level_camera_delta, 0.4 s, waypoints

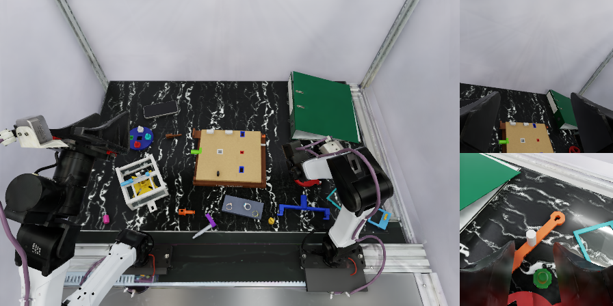R 360 910 502, 86 24 45, 46 -1 -89, 46. L -249 451 353, 16 -28 95, 87 -41 -27, 86. Camera 968, -1 86 51, 100 1 0

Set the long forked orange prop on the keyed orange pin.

R512513512501498501499 L500500500
